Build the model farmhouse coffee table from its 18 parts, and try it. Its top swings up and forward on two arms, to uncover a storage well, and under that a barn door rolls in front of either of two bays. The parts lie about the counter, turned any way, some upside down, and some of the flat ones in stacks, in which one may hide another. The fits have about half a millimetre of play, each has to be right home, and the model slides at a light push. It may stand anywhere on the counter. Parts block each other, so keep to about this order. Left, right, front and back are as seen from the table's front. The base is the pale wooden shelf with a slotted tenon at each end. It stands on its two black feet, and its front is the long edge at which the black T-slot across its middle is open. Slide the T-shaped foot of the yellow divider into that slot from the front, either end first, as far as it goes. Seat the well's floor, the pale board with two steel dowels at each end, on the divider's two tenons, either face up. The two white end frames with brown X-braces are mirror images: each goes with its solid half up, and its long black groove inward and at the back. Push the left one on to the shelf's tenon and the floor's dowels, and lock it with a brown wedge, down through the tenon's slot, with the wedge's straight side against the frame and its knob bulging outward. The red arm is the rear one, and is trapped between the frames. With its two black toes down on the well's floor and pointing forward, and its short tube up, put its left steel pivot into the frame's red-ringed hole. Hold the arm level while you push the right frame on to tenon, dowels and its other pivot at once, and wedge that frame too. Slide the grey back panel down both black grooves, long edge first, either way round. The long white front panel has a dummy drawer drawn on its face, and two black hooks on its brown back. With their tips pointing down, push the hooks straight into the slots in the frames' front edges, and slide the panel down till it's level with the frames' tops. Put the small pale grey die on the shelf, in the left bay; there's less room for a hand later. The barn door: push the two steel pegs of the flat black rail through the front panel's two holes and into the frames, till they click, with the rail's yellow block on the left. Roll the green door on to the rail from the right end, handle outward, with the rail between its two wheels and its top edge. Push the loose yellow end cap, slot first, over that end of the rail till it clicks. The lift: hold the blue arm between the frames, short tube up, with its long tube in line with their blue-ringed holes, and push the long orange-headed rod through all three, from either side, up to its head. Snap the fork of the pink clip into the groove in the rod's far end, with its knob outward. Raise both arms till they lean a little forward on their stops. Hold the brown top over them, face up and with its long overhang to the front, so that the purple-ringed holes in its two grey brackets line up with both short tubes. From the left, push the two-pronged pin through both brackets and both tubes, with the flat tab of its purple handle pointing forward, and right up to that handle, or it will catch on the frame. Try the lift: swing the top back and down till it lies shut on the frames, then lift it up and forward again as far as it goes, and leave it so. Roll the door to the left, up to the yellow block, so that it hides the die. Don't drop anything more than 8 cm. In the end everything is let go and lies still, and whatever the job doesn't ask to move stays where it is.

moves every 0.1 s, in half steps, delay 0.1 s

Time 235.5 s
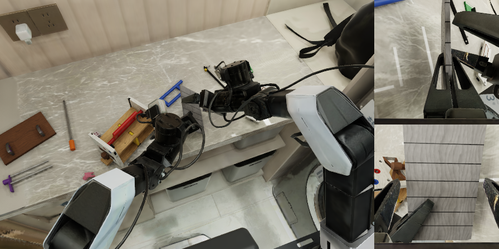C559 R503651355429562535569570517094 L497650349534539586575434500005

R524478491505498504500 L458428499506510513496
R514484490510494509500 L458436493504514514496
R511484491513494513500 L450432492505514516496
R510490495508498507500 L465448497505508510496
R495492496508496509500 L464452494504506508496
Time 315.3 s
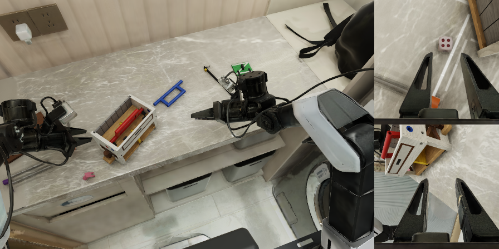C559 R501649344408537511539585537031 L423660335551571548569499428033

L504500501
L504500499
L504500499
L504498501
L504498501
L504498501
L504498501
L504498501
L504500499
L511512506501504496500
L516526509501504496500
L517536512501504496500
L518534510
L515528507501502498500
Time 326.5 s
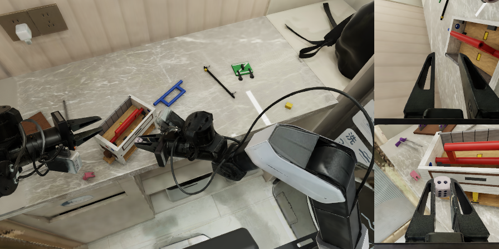C559 R465641319405522524529523593017 L445624324576527559497592461028

R537560470509514490490 L480496489492480487500
R525542477504508493490 L486496491496488492500
R511552487507514492490 L485498489493484489500
R504562493516522490490 L477496486489476482500
R502560486512514489490 L482496486494482487500
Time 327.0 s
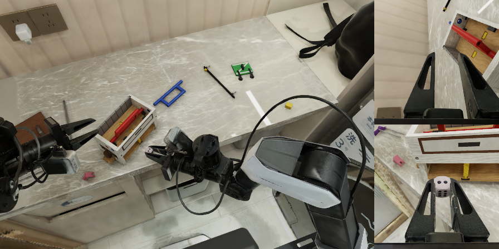C559 R470652316412524541545512589017 L441623321569523569515588455028

R476546503508514488490 L480496485493482489500
R451524526513520492490 L477498482489476484500
R451512520512512496490 L480496483492480487500
R460512518504506495490 L479496480492480487500
R463504530 L474496477487474481500
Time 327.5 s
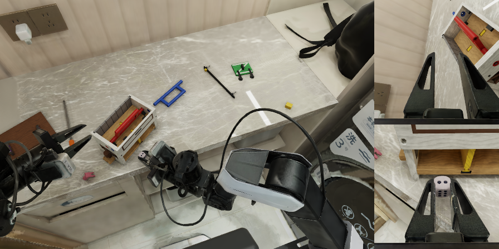C559 R463661319420528553555501583017 L438623317560521577533581452028

R474496523 L470496471488470479500
R492498510 L470494469488470479500
R503504505 L471496467488472479500
R503502505 L471496467488472479500
R503502505 L470498465486470479500
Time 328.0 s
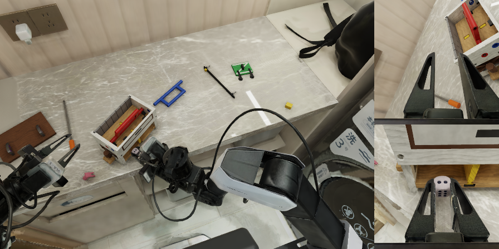C559 R459660321420527553555502583017 L431623310543522588560566454028

R503502505 L470496465486470479500
R503502505 L471496465488472479500
R504502506 L471498465488472479500
R503502505 L471498465486470479500
R503502505 L471498465486470479500
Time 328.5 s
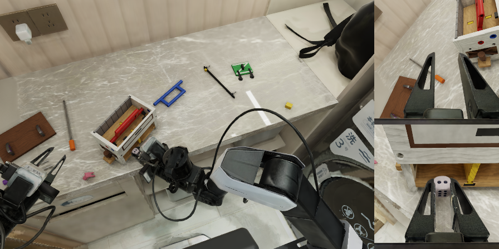C559 R459660321420527553555502583017 L424623302524527593581547465028

R503502503 L475496467488472479500
R503502503 L477498467488472479500
R503500505 L478496470489472477500
R503500505 L478492470489472477500
R503500505 L480492472488474479500
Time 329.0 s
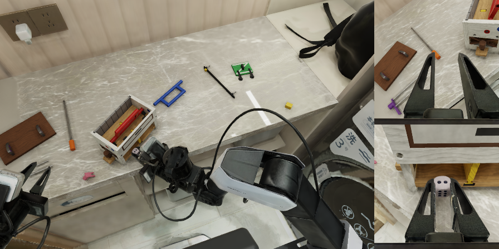C559 R459660321420527553555502583017 L418623294506535593596525484028

R503500505 L483490475489476482500
R503502503 L488492485494484487500
R503502503 L491492489495486490500
R503500505 L487496487494482487500
R503500505 L490494486494484487500
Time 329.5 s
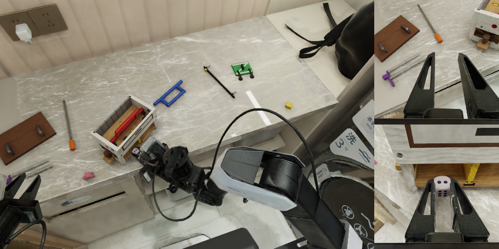C559 R459660321420527553555502583017 L415623289496543590599511499028

R503500505 L494494492496488492500
R503500505 L492494491495488490500
R503500503 L490496491492484487500
R503502503 L487494489492480487500
R503500503 L494492494496488492500
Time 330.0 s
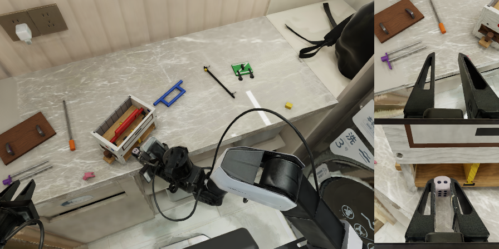C559 R459660321420527553555502583017 L413623286489550586599501512028

R501500504 L499494497
R503500505 L500496500
R503500503
R503500503
R503500505
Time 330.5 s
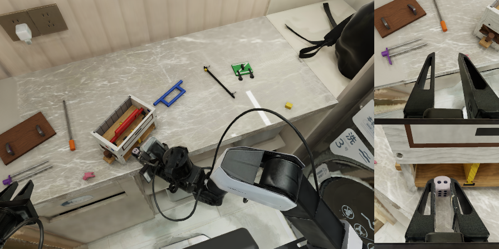C559 R459660321420527553555502583017 L413623286488550586599501513028

R501500504
R503500505
R503502503
R503500503
R503500505
R503500505
R503500505
R503500505
R491500510503500499490
R480500517
R485500514
R487500515
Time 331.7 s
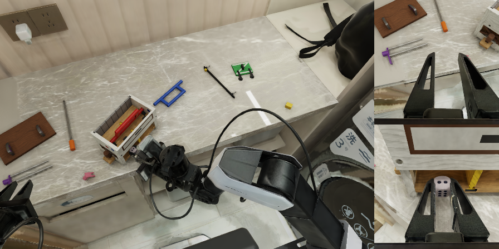C559 R456660323420527553555501583017 L413622286488550586599501514028

R486502516
R486502516
R489502513
R490500511
R492504512
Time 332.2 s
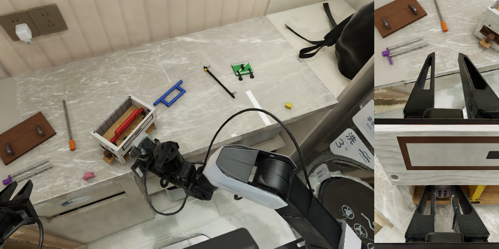C559 R453660325420527553555501583017 L413622286488550586599501514028

R492506512
R494508511
R497504508
R500502506
R503502505
